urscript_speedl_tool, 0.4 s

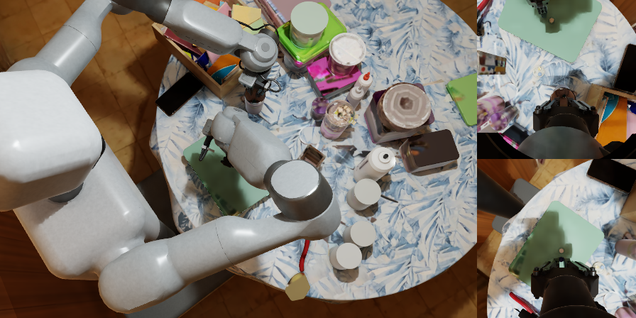R -16 1297 361, 0 100 -1, 36 1 93, 13. L 49 1293 579, -1 100 0, -88 -1 48, 20. Camera 1393, 0 96 27, 100 0 0

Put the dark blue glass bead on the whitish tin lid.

speedl(in_tool([-0.006, 0.017, -0.025, 0.00, 0.01, 0.00]), a=5) # right
rq_move(234) # right
speedl(in_tool([0.000, 0.000, -0.063, 0.01, 0.00, 0.00]), a=5) # left
rq_move(200) # left
